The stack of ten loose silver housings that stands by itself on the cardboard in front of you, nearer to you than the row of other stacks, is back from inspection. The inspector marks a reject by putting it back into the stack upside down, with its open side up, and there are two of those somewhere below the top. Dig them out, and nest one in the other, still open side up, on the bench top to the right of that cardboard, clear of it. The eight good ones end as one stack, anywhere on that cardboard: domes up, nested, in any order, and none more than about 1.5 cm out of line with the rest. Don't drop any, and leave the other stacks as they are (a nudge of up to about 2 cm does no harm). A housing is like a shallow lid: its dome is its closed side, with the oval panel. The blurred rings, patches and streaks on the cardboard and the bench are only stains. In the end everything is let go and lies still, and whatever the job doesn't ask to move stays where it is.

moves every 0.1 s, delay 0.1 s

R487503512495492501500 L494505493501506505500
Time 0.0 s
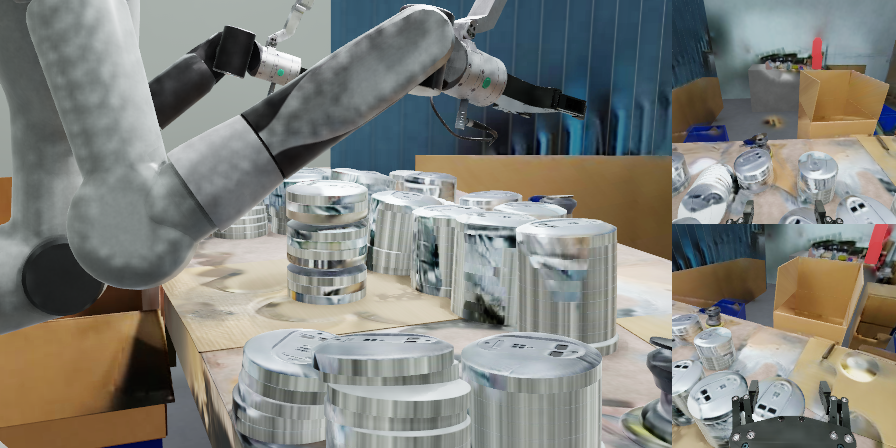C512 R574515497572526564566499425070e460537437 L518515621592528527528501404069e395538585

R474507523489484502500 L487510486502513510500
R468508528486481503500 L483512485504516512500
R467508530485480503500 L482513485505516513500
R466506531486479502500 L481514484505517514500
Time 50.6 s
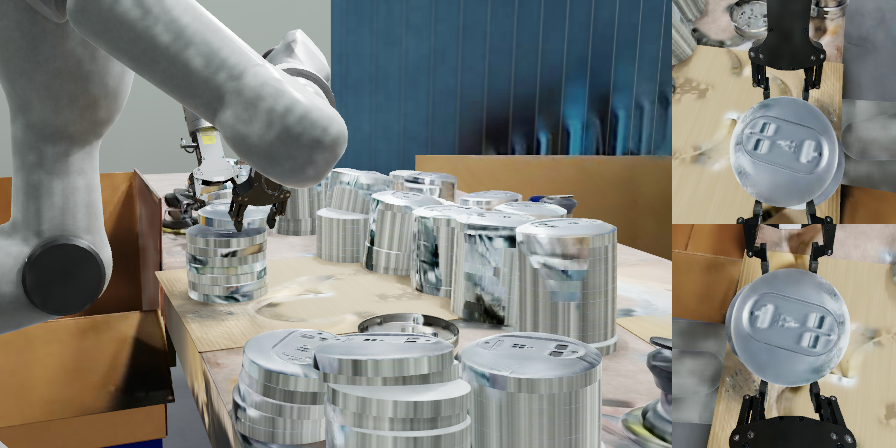C512 R470564554477587543588500548049e492515448 L452564586526587458414501449050e364477630

R488507503 L494509493
R492509503 L498510493
R498505498 L498507499
R502501493 L495503505
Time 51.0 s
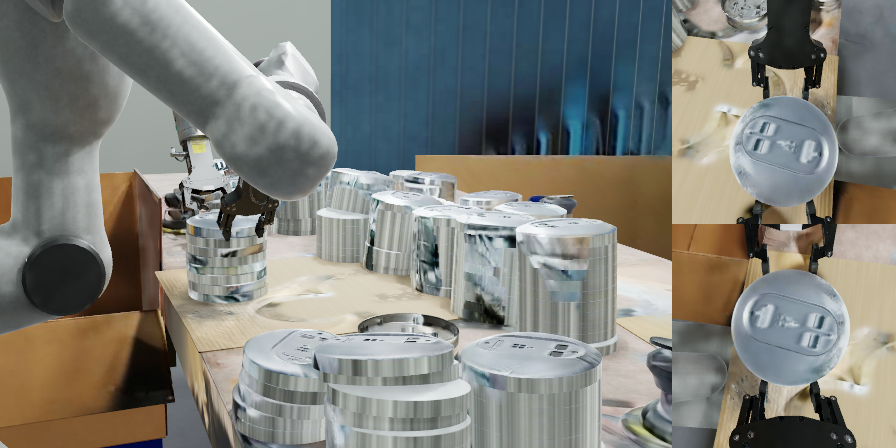C512 R467568554476587543588500548049e490518448 L448567586525587458414501450050e363475629

R502500494 L496501505
R502501497 L497502505
L498501502
L499501502
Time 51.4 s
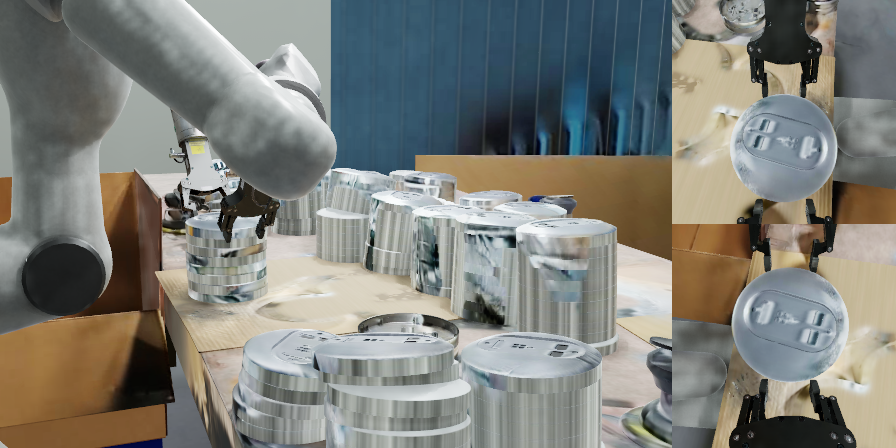C512 R467568553475586544587500549048e489517446 L448568587525586456413501451049e362474629

L499501502
L499501502
L499501502
L499501502
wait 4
R502492496500500500521 L498492502500501501521
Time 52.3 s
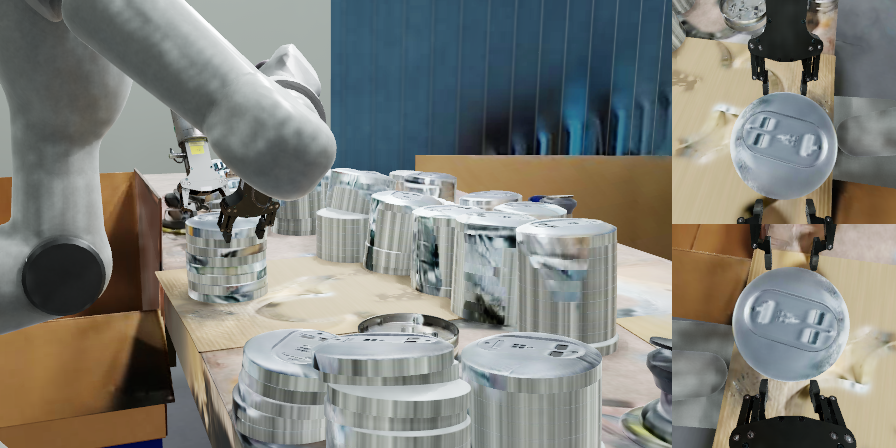C512 R467568553475586544587500549048e490517445 L447568587525586457413501450049e362474629

R504485493500500499521 L497485505500501501521
R510474487500500499514 L497473513500500499514
R512467482 L493466519
R515469483 L493468520
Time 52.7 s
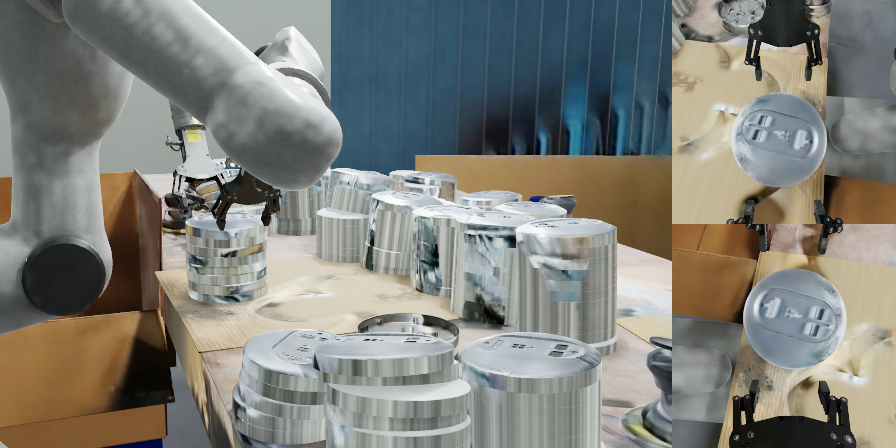C512 R469559547474586543587501550069e491513442 L444559591523586455413499451068e358469628

R513474486 L495472517
R508485492 L498484509
R504495498 L502494504
L502498499
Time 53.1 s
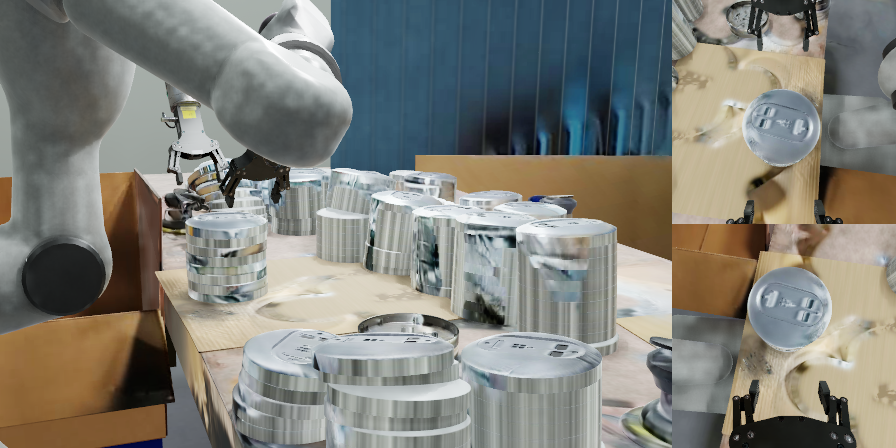C512 R472552544475587544587500550069e493509438 L442552596524587456413499451068e354464625

L502498499
L502498499
L502498499
hold
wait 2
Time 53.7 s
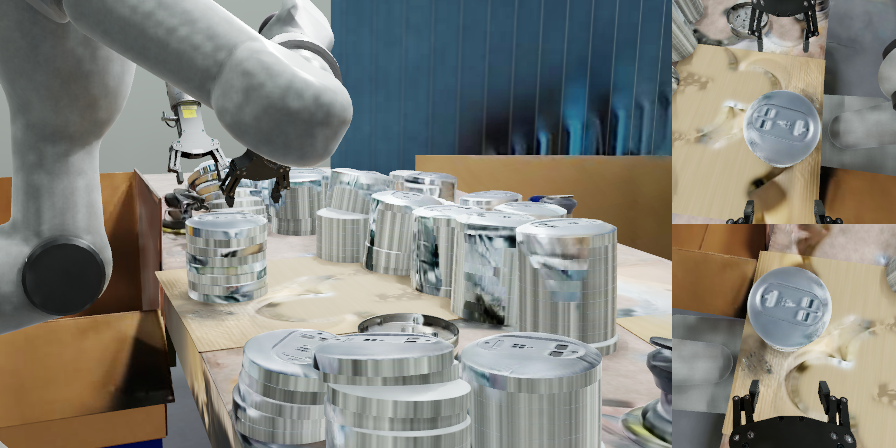C512 R472552544475587544587500549069e493509438 L442552595524587456413500451068e354464625

hold
hold
hold
hold
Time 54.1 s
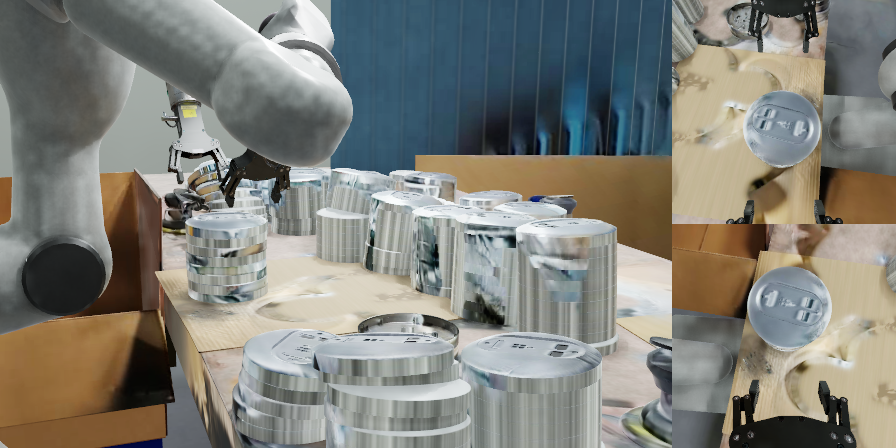C512 R472552544475587544587500549069e493509438 L443552595524586456413500451068e354464625

hold
hold
hold
hold
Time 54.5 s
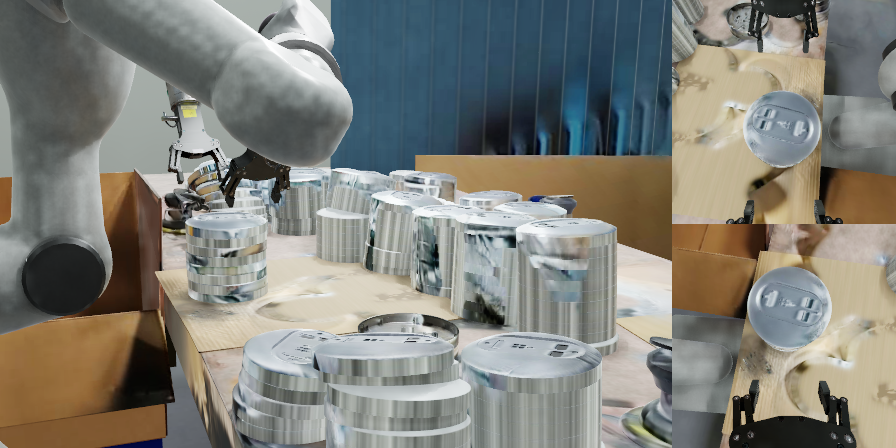C512 R472552544475587544587500549069e493509438 L443552595524586456413500451068e354464625

hold
hold
hold
hold
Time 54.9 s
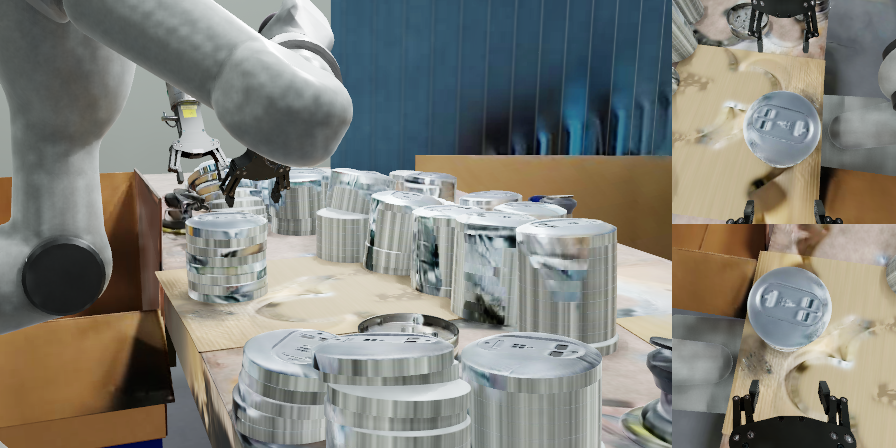C512 R472552544475587544587500549069e493509438 L443552595524586456413500451068e354464625

done
